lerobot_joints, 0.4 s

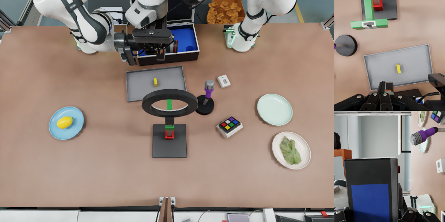R joints 31 -6 18 -152 139 113 -66, 268 -2 323, 7 100 2, 0 2 -100, 73. L joints -47 20 -15 -77 8 95 -57, 365 -19 386, 4 3 -100, -9 -100 -4, 0. Camera 820 19 943, -33 -1 -94, 0 100 -1
{"right_j1.pos": 31.1, "right_j2.pos": -6.0, "right_j3.pos": 18.0, "right_j4.pos": -152.4, "right_j5.pos": 138.7, "right_j6.pos": 113.3, "right_j7.pos": -66.3, "right_grip.pos": 82, "left_j1.pos": -47.1, "left_j2.pos": 20.4, "left_j3.pos": -15.0, "left_j4.pos": -76.7, "left_j5.pos": 8.3, "left_j6.pos": 95.2, "left_j7.pos": -56.9, "left_grip.pos": 0}

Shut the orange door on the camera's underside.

{"right_j1.pos": 31.0, "right_j2.pos": -6.0, "right_j3.pos": 17.9, "right_j4.pos": -152.3, "right_j5.pos": 138.6, "right_j6.pos": 113.4, "right_j7.pos": -66.3, "right_grip.pos": 36, "left_j1.pos": -47.2, "left_j2.pos": 18.5, "left_j3.pos": -15.2, "left_j4.pos": -80.2, "left_j5.pos": 7.1, "left_j6.pos": 97.3, "left_j7.pos": -59.0, "left_grip.pos": 0}
